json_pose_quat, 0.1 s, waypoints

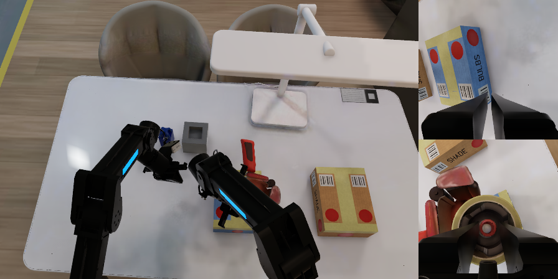R 365 -112 218, 9 -46 -88, -88 38 -28, 24. L 450 84 151, -16 -55 -82, 20 79 -58, 0. Camera 67 -26 1104, 49 2 -87, 3 -100 -1
{"right": {"position": [0.365, -0.112, 0.218], "rotation": [0.087, 0.509, -0.826, 0.226], "gripper": 0.024}, "left": {"position": [0.450, 0.084, 0.151], "rotation": [0.049, -0.118, -0.946, 0.298], "gripper": 0.000}}

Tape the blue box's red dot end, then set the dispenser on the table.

{"right": {"position": [0.365, -0.097, 0.233], "rotation": [-0.020, 0.215, -0.945, 0.244], "gripper": 0.001}, "left": {"position": [0.450, 0.083, 0.151], "rotation": [0.048, -0.117, -0.946, 0.299]}}
